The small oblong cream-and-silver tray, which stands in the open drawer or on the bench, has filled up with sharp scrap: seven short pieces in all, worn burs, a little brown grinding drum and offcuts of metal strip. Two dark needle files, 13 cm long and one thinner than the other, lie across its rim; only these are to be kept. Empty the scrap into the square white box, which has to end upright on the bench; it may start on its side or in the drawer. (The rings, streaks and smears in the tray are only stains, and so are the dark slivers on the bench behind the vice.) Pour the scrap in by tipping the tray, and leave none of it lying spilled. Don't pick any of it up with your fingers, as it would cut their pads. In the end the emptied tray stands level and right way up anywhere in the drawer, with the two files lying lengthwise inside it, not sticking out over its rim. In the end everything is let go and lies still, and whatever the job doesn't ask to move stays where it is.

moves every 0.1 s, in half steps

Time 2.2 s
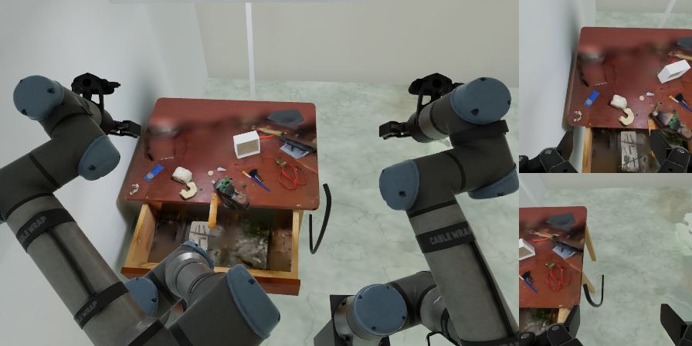C556 R589659384501587550600502494088 L405660391500587549600502497088

L500500500500460477460
L500500500500420454460
L500500500500422457460
L500500500500438464490
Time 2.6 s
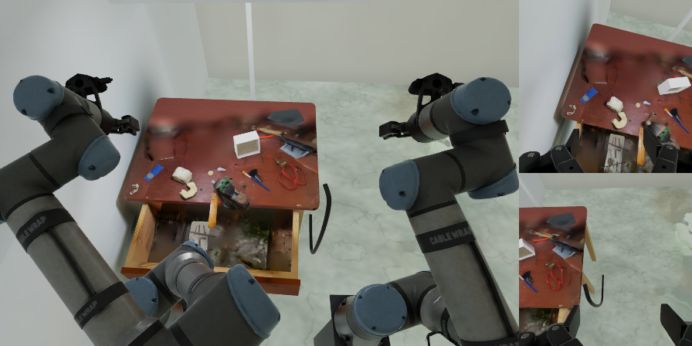C556 R589659384501587550600502494088 L405660391500587549598489519067

L500500500500462480465
L500500500500480490481
L500500500499492494493
L500500500500496497493
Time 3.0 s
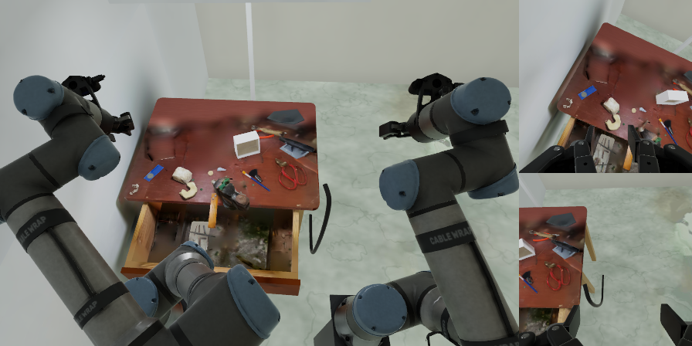C556 R589659384501587550600502494088 L405660391500587549594483531041

hold
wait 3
L498502506
L496510522499500502500
L495522546495502504500
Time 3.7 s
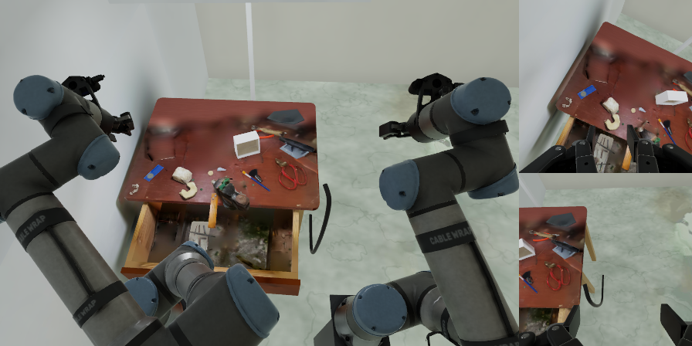C556 R589659384501587550600502494088 L405661392500588548593482531040

L495538579491502506500
L504560614488502509500
L520584651487502510500
L549608683489502514500
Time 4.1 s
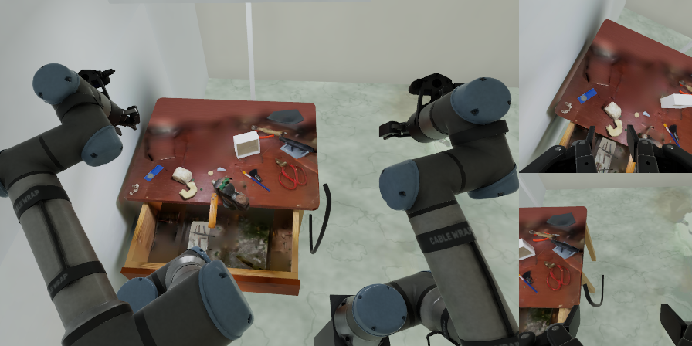C556 R589659384501587550600502494088 L405668404498590544594486531040

L587636708492500517500
L581612668495500514500
L620630675498500516500
L661650674502500517500
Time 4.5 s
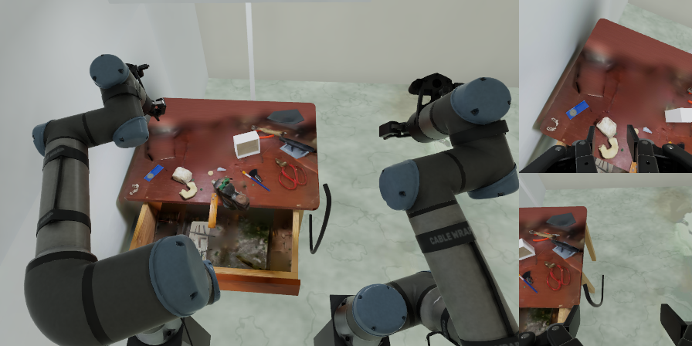C556 R589659384501587550600502494088 L415682426493591541595493532040

L639622637503500515500
L685646637508500516500
L644610595507500510500
L688636594511500511500
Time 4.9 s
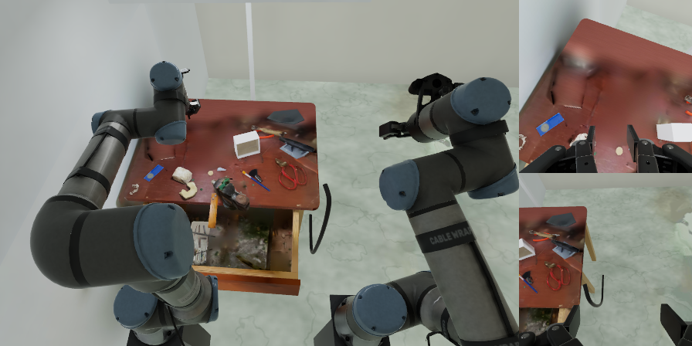C556 R589659384501587550600502494088 L434699442487590543595498532040

L728658581516500512500
L691632560513500510500
L723650545516500509500
L735656522520502507500
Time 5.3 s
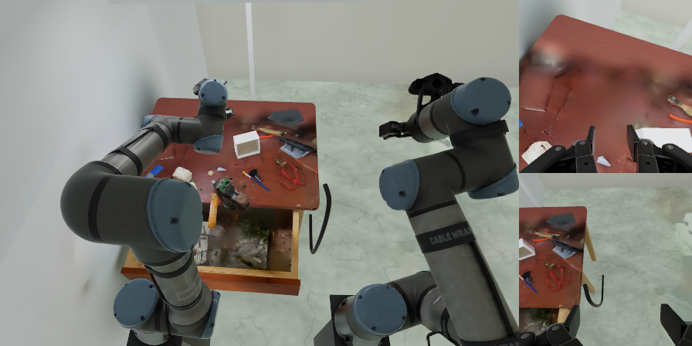C556 R589659384501587550600502494088 L458716451484586547595501532040

L688624511516502505500
L693626494519502505500
L681620480518502503500
L666610471516502502500
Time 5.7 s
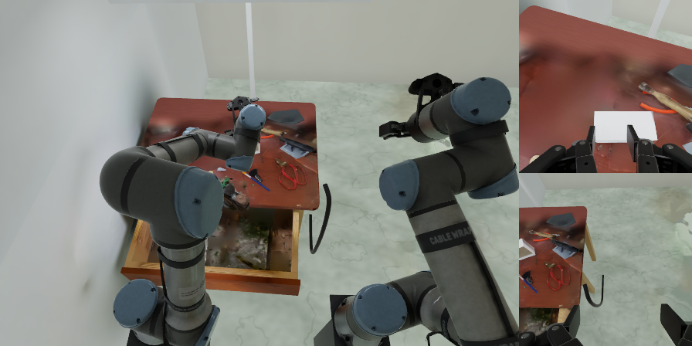C556 R589659384501587550600502494088 L482732451482582554595500531040

L635588472514500501500
L591560477510500500500
L554534486507500500500
L529518492
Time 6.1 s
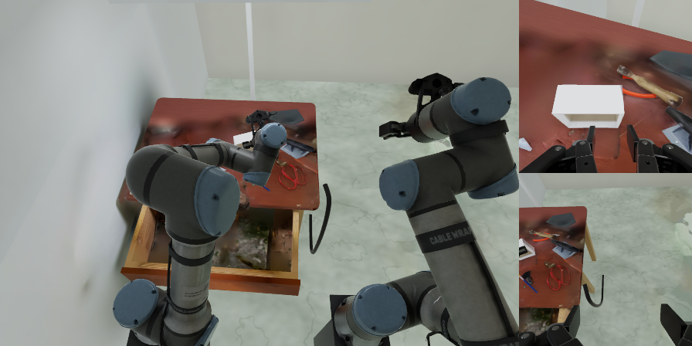C556 R589659384501587550600502494088 L494740448482580557595499531040

L515508497
L508502499
L504500501
hold
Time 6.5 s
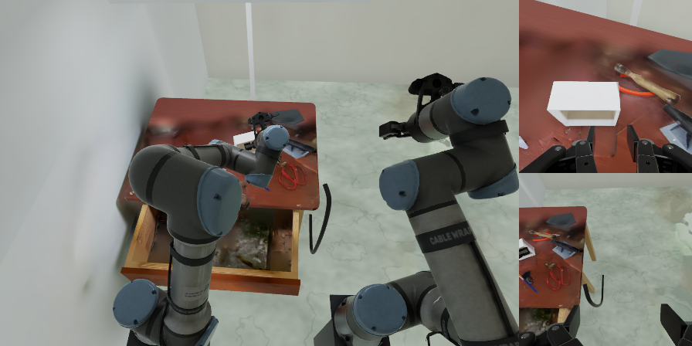C556 R589659384501587550600502494088 L496741448482579558595499531040

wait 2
L505514506
L508540519
L512554524500500503500
L509548522
L506534515
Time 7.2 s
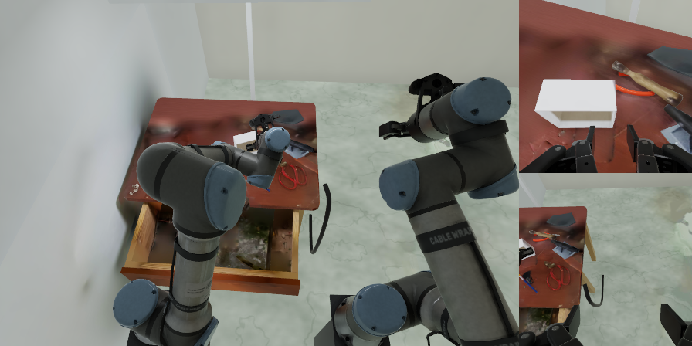C556 R589659384501587550600502494088 L497746450481579558595500531040

L504520508
L502510504
L502504501
hold
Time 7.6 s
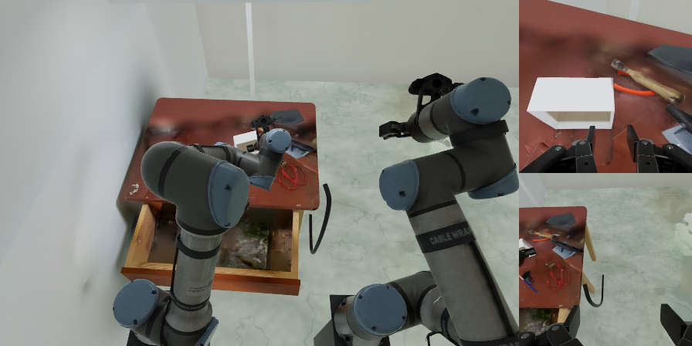C556 R589659384501587550600502494088 L497748451481579558595500531040

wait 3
L496518515
L488556541500502500500
L485578556
L485570552
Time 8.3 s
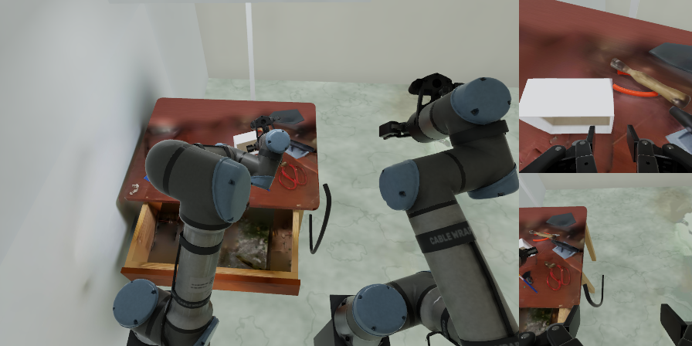C556 R589659384501587550600502494088 L496753455481579558595501530040

L489552537
L494530521
L497516510
L496508505
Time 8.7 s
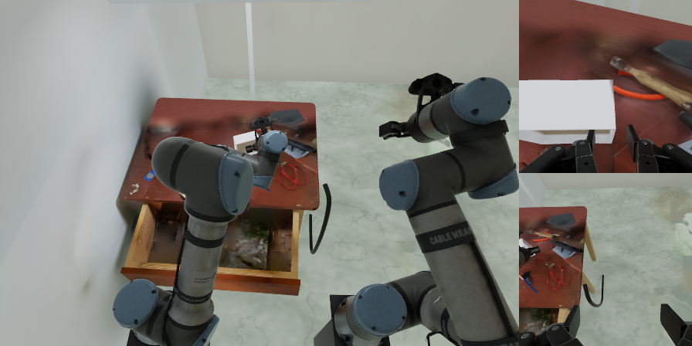C556 R589659384501587550600502494088 L496758458481579558595500530040

L498502503
hold
hold
hold
hold
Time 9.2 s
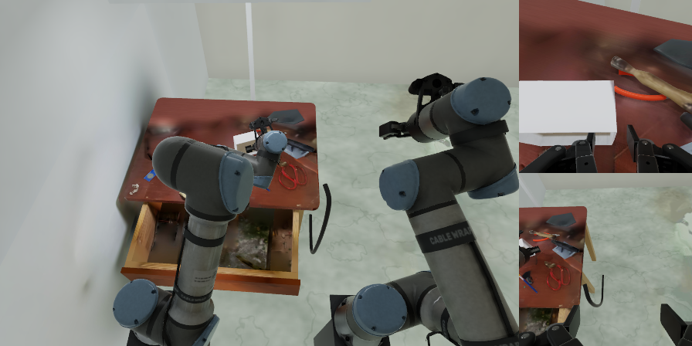C556 R589659384501587550600502494088 L495758459481579558595500530040

L500498497500500500460
L500498497500500500460
L500498497500500500460
hold
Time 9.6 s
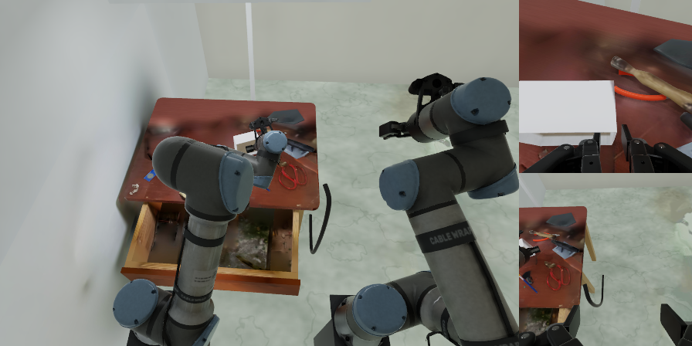C556 R589659384501587550600502494088 L495758459481579558595500530028

L501498498500500500473
L501498498500500500489
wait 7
L500470500
L500440500
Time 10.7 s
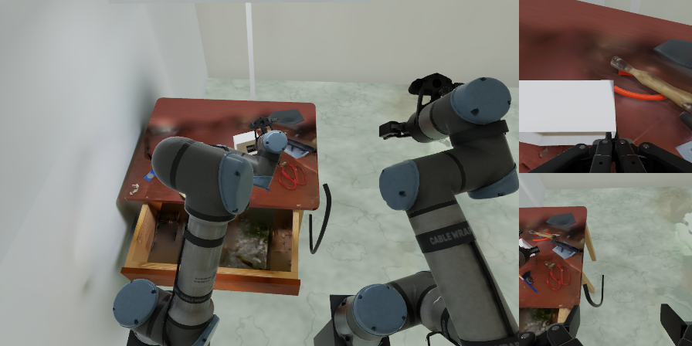C556 R589659384501587550600502494088 L495757458481579558595501530003

L480420510493494490498
L460408520486486479498
L440406529479478469498
L426406534474474462498
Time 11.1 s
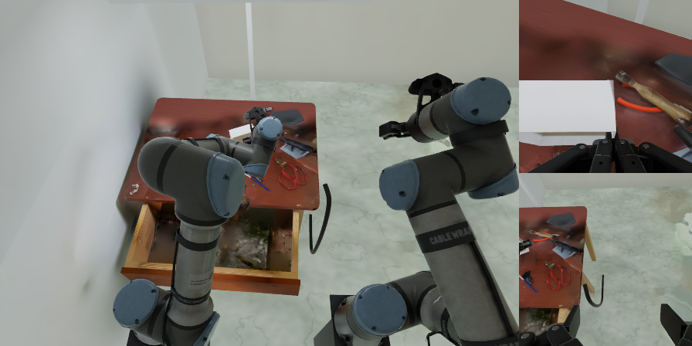C556 R589659384501587550600502494088 L493748459483582555594497533003

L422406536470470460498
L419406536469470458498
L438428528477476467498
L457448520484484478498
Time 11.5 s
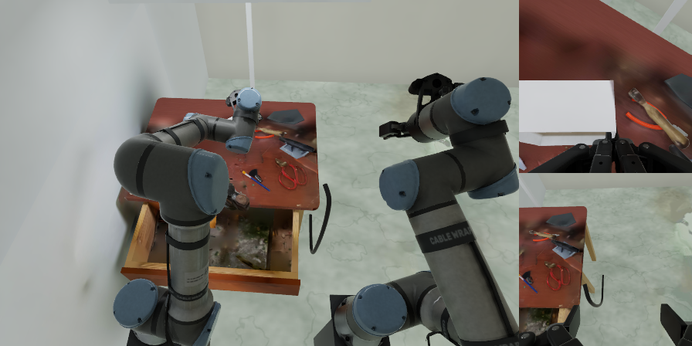C556 R589659384501587550600502494088 L483737464493591542588486546002

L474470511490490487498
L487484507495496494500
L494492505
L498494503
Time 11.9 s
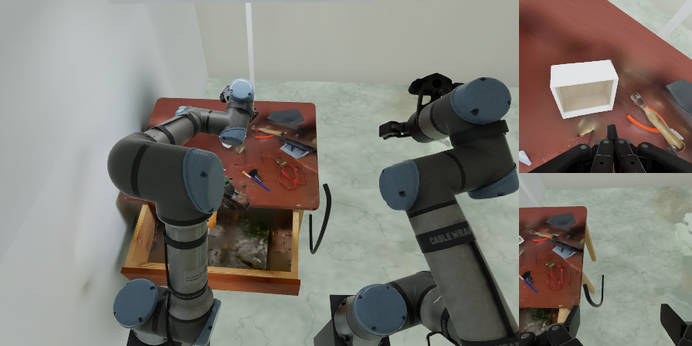C556 R589659384501587550600502494088 L481734465495592538586484549001

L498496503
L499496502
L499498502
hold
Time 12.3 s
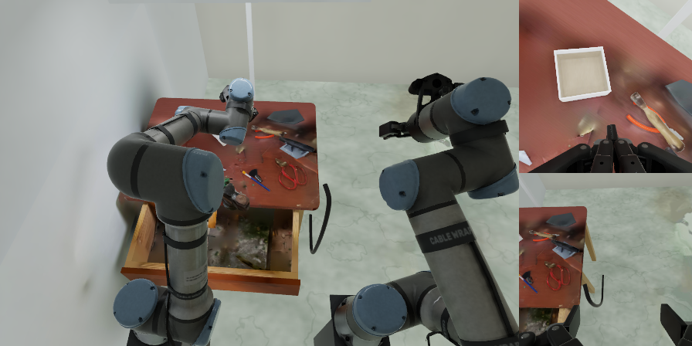C556 R589659384501587550600502494088 L480734465495592538586484549001

hold
hold
L490504507498498499540
L480510510494496498540
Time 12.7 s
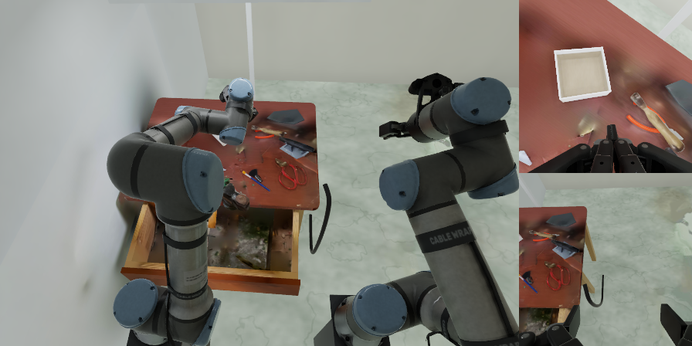C556 R589659384501587550600502494088 L480734465495592538586484549001

L470514512490496497540
L463518515487494497540
L461522515484494498527
L458524516484494498511
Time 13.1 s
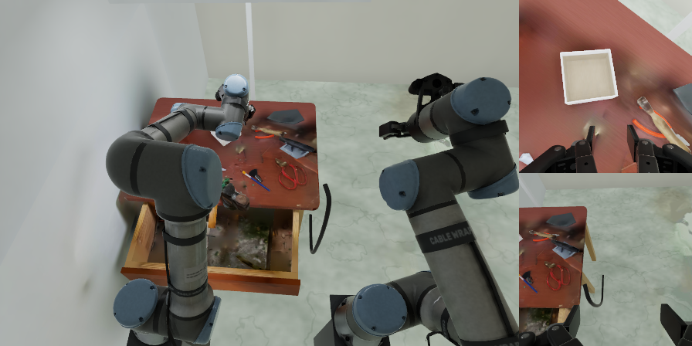C556 R589659384501587550600502494088 L476736466495594534584485552041

L458524516484494498500
L458524516484494498500
L458524516484494495500
L458524516484494495500
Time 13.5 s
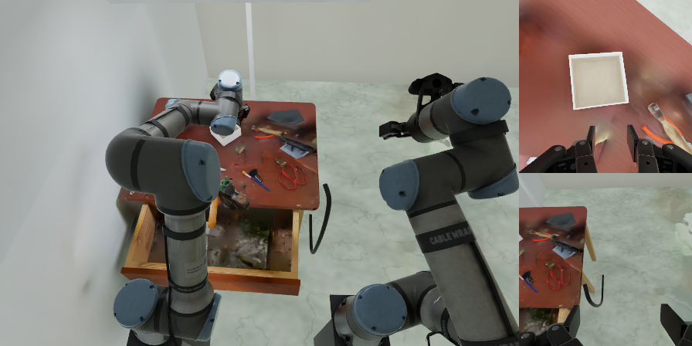C556 R589659384501587550600502494088 L472738468496596528583488554040

L458524516484494495500
L457524517484494498500
L457524517484494498500
L457524517484494498500
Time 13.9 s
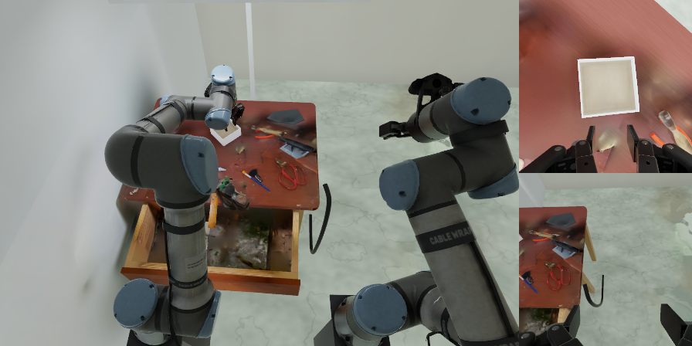C556 R589659384501587550600502494088 L466740470497598521581490558040

L458524516484494498500
L458524516485494496500
L469520511487496497500
L470518510488496496500
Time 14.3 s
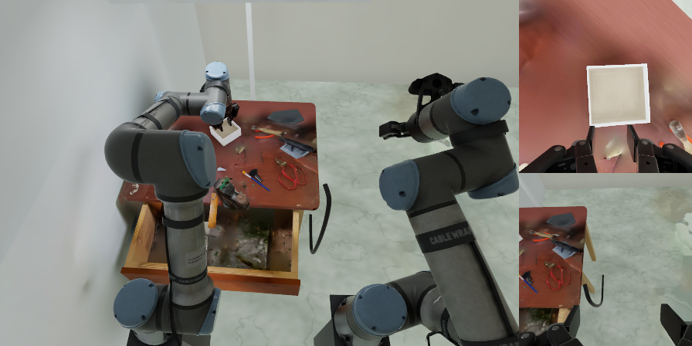C556 R589659384501587550600502494088 L462742472497599516580493560040

L471518511490496497500
L471518511490496497500
L471516511488496499500
L474516511488498499500
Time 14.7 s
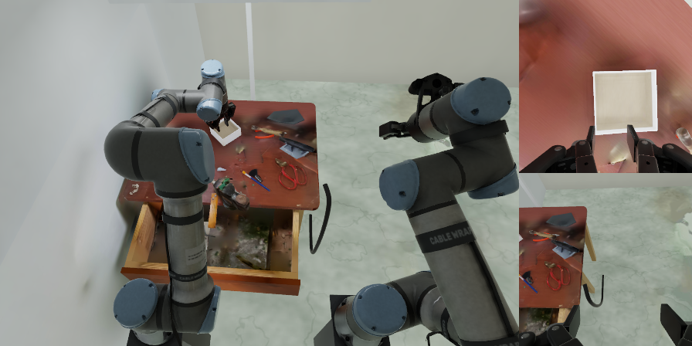C556 R589659384501587550600502494088 L458744473498599511579494561040

L476516509491498498500
L478514509491498498500
L480514507491498498500
L482512507493498500500
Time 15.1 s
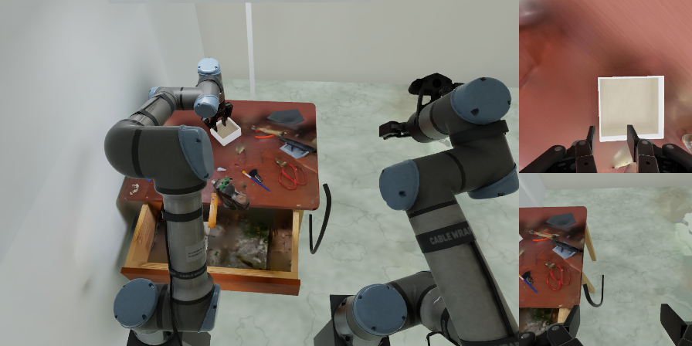C556 R589659384501587550600502494088 L455746474499600507578497562040

L485512506493498500500
L485510506494498498500
L486510505
L488510506496498499500
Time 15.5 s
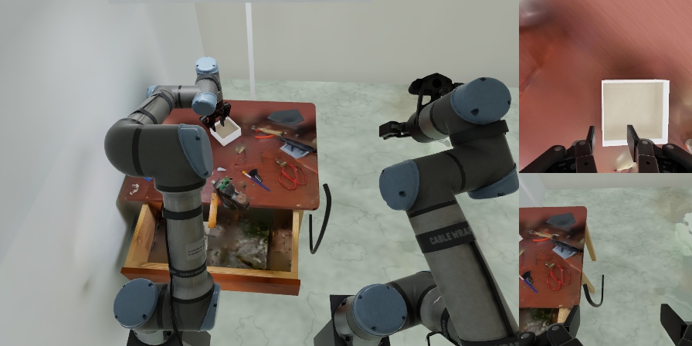C556 R589659384501587550600502494088 L453746475499600505578498563040

L489510504
L490510503496498499500
L492508504
L492508504
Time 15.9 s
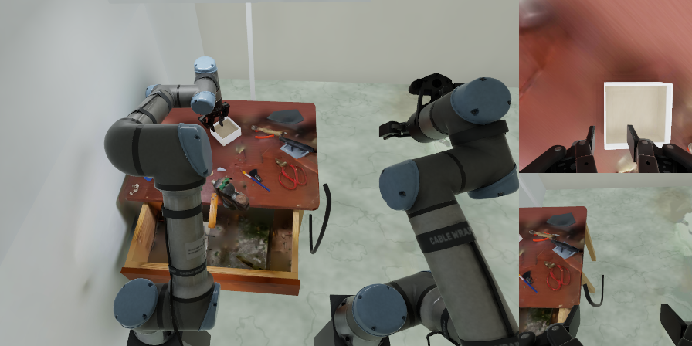C556 R589659384501587550600502494088 L452747475499600504577498564040

L492508504
L492508504496498499500
L493508502
L493508502
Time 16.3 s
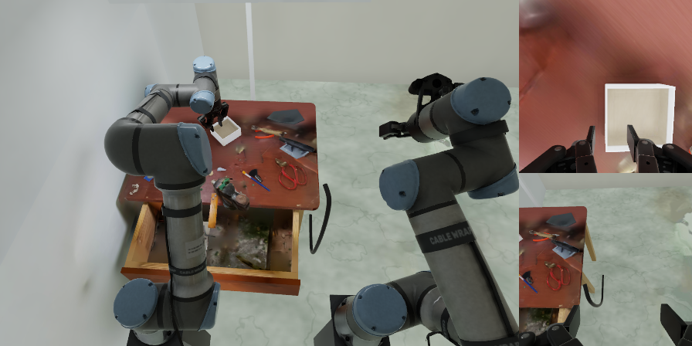C556 R589659384501587550600502494088 L451747475500600503577499564040

L493508502
L493508502
L493508502496500499500
L493506502
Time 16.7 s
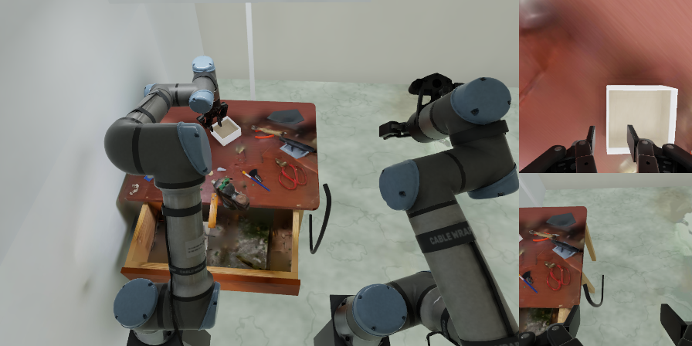C556 R589659384501587550600502494088 L451748476500600501577499564040

L493506502
L496506502
L497504500
L499504502
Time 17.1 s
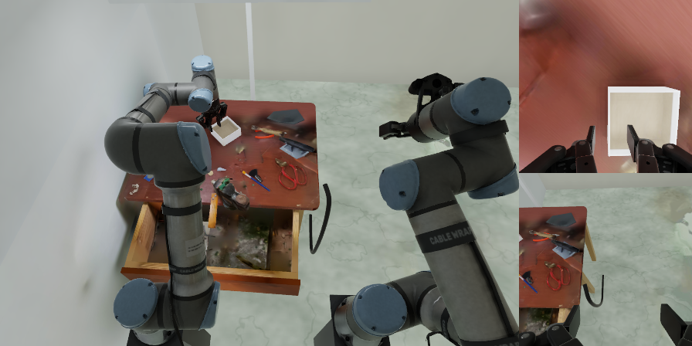C556 R589659384501587550600502494088 L450748476500600500577500564040

hold
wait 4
L503524500
L505568496
L505590494
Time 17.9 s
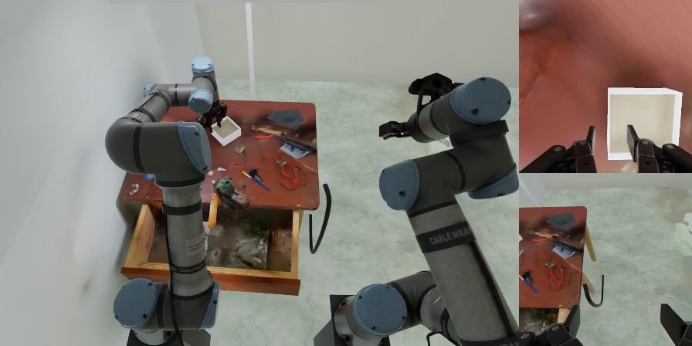C556 R589659384501587550600502494088 L450751476500600500577500564040

L505582494
L504558495
L502534497
L502518497
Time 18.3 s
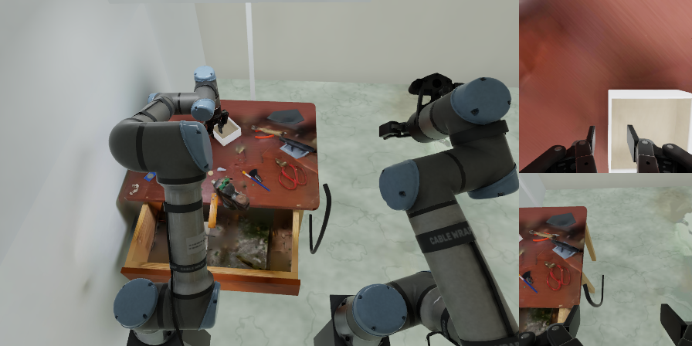C556 R589659384501587550600502494088 L450759476500600500577500564040

L501510498
L501506498
L500504497
hold
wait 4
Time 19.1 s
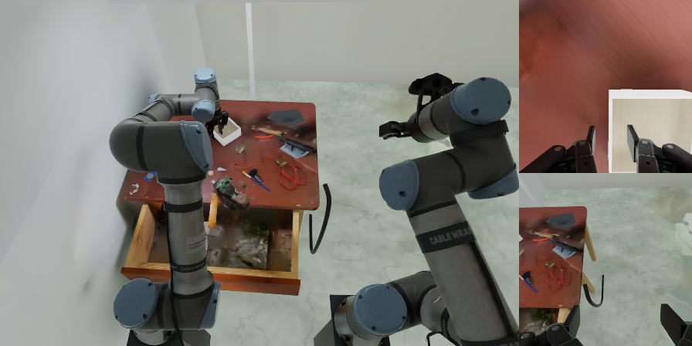C556 R589659384501587550600502494088 L450760475500600500577500564040

hold
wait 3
L502498501500502500460
L502498501500502500460
L502498501500502500460
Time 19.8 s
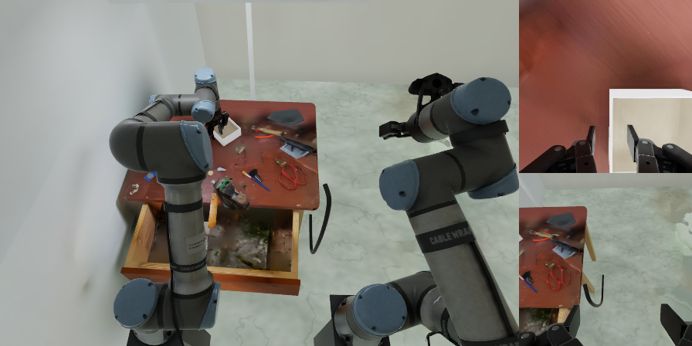C556 R589659384501587550600502494088 L450760475500600500577500564034

hold
L502498501500500500473
L502498501500500500489
hold
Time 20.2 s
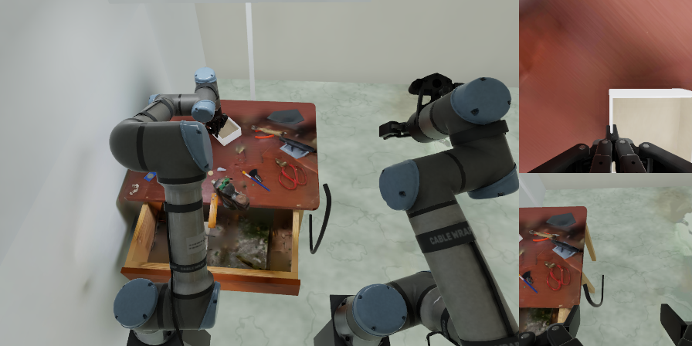C556 R589659384501587550600502494088 L450760475500600500577500564003

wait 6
L498470499
L498440499
L499428482
L500424464
L500444464
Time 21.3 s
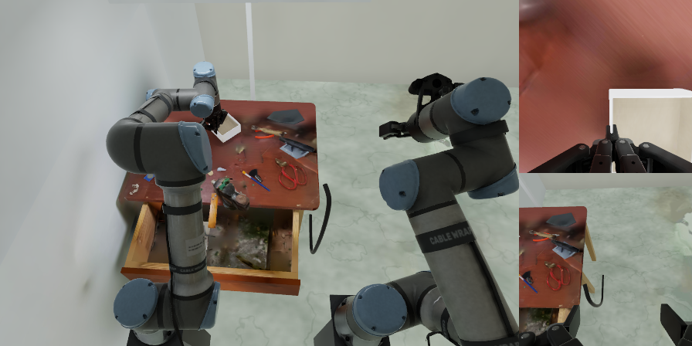C556 R589659384501587550600502494088 L451753474500600500577500564003

L500466470
L500482480
L500492490
L499496494
